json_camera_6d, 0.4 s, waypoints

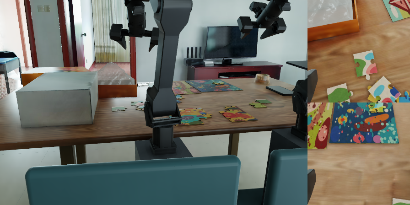R 403 -268 1055, -17 41 89, 98 -4 20, 85. L -62 -207 982, -2 52 85, 99 10 -4, 86. Camera 333, 0 -96 -29
{"right": {"position": [0.403, -0.268, 1.055], "rotation": [-0.114, -0.909, 0.400, 0.979, -0.035, 0.199], "gripper": 0.085}, "left": {"position": [-0.062, -0.207, 0.982], "rotation": [0.108, -0.846, 0.521, 0.994, 0.104, -0.037], "gripper": 0.086}}

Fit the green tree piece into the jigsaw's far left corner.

{"right": {"position": [0.403, -0.268, 1.055], "rotation": [-0.114, -0.909, 0.401, 0.979, -0.035, 0.199], "gripper": 0.085}, "left": {"position": [-0.101, -0.131, 1.011], "rotation": [0.652, -0.521, 0.551, 0.753, 0.355, -0.554], "gripper": 0.086}}
